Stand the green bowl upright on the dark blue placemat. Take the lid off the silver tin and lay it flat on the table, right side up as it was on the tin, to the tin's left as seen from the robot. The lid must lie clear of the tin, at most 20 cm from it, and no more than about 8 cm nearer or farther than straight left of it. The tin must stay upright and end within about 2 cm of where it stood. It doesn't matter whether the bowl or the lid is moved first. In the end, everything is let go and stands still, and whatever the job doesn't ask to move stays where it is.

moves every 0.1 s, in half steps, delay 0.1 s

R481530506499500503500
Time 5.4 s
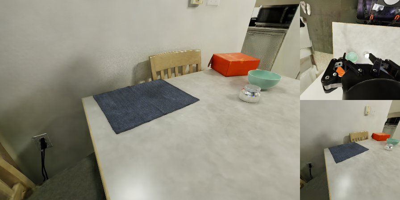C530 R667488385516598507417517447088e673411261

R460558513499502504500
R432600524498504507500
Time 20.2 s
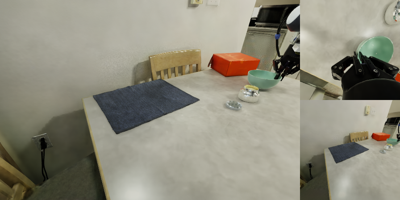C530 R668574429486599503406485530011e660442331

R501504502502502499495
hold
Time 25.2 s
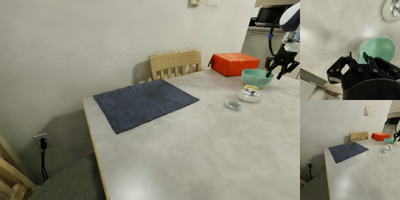C530 R664574433488599503405488530046e659444333

R490506514504502507460
R489508512504502507466
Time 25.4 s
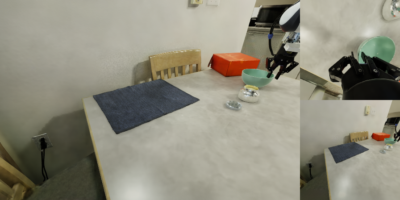C530 R664573434488599503405488530030e659444333

R491508511504502507476
R493508511504500505485
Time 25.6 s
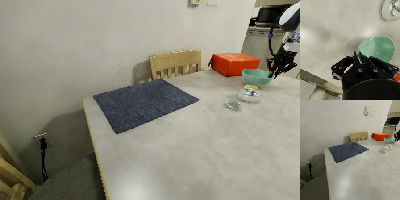C530 R664574434487599503406487530010e659444333

R496506508503498503495
R497506505
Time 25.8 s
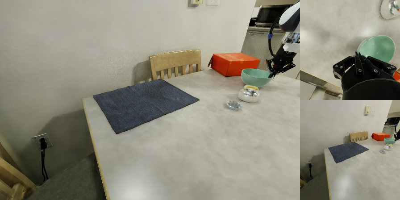C530 R663574435486599504406486531004e659445333

R497504503
R498504501
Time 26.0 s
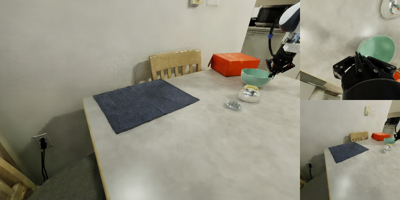C530 R663574435486599505406485531004e659445334

R497492499
R499478498
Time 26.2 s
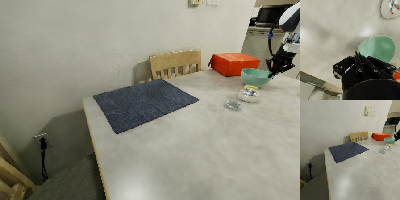C530 R663574435485599505406485530004e659445334

R499456498
R501434497
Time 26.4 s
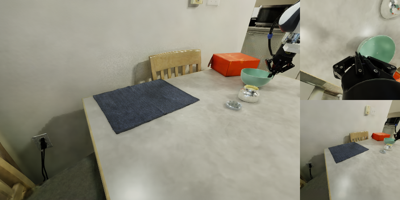C530 R663574436485599505406485530004e659445334

R502406493
R502386485
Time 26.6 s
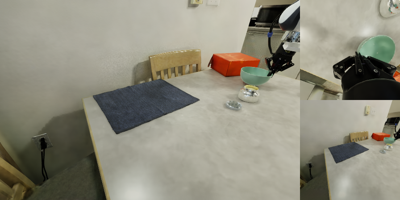C530 R662571437485599507406484529004e659444333

R504384478493500498497
R507390475492500496497
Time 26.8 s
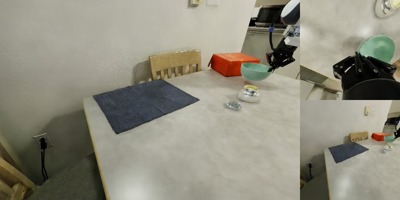C530 R662565438484598508406482529004e660442331

R510422472492502496497
R510450472492504494497
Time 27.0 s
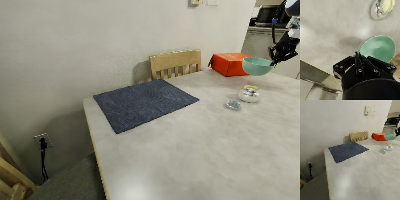C530 R662558439483598508406481528004e660439329

R509474470492504494497
R509484470491504492497
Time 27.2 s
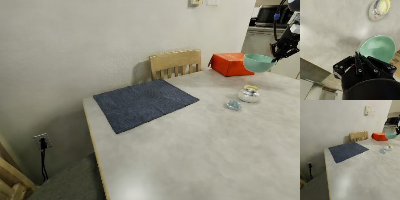C530 R662555439482598508406481528004e660438328

R509486470491504492497
R510486472491504492497
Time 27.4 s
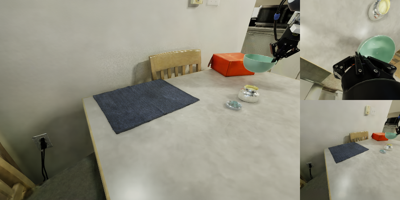C530 R662555438483598507406481528004e660437328

R507484475494504494497
R504484480
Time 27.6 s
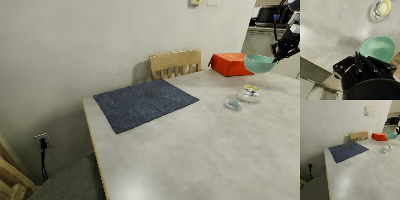C530 R663555437485599505406484529004e660437327

R502488485
R501492491
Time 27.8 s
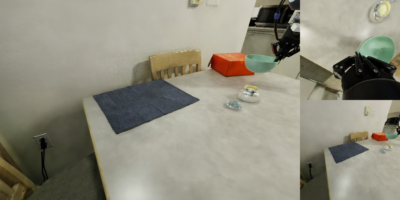C530 R663554436486599505406485530004e660436326

R501498496
hold
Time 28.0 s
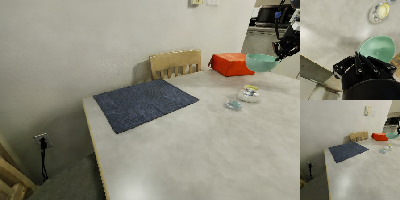C530 R663553435486599504406485530004e660435326

R499504503
R499504504
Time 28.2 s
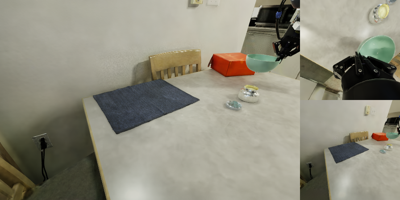C530 R663553434486599504406485530004e660435325

R500502506
R500502506
R500502506
R500502506
R500502506
R500502506
R464502499
R426502492
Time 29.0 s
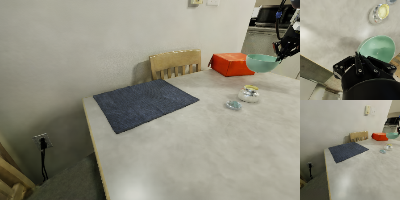C530 R663553434486599504406485530004e659435325

R376500480
R344500470
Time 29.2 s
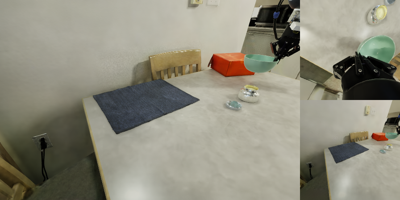C530 R658553434486599504406485530004e658435325

R327496462
R327494456
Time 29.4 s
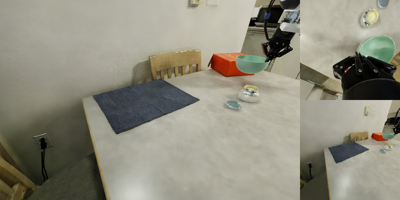C530 R645554433486599503406485529004e654435324

R331490455
R337490455
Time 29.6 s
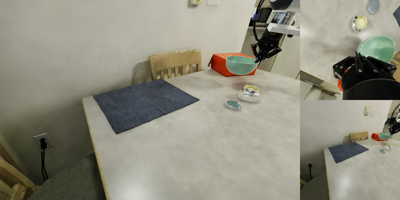C530 R630554430486599503405486529004e649434322

R339490456
R340492458
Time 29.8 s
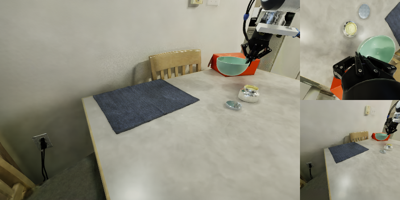C530 R617553427486599503405486529004e645434320

R339492461
R338492465
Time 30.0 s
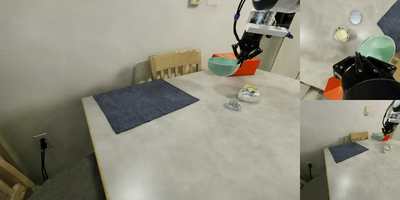C530 R604553423486599503405486529004e641434319

R334492473
R331496478
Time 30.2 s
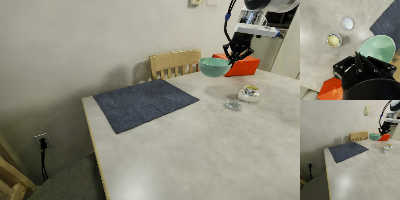C530 R591552419486599503405486529004e637434317

R331502482
R329508483
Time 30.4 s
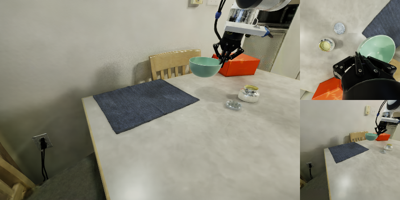C530 R578551416486599505405485529004e633435316

R327510483
R327510483
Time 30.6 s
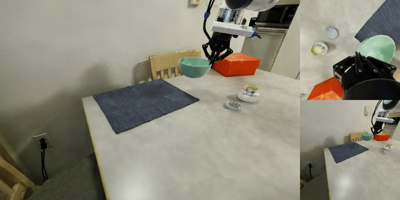C530 R564550413485599505406484529004e629438315

R325510484
R323510484
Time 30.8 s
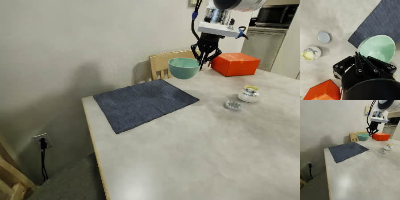C530 R551550410485599505406484529004e624442315

R337536488
R351562492
